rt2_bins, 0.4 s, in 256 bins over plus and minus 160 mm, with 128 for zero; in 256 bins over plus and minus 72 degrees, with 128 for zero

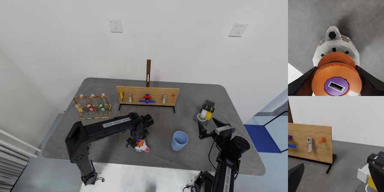R 280 -327 236, 94 32 -10, 32 -95 0, 90. L 196 46 98, 0 -4 -100, 75 -66 3, 54. Camera -101 2 845, 67 4 -75, 7 -100 1

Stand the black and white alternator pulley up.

0 128 128 128 128 128 128 1 128 128 128 128 129 128 137
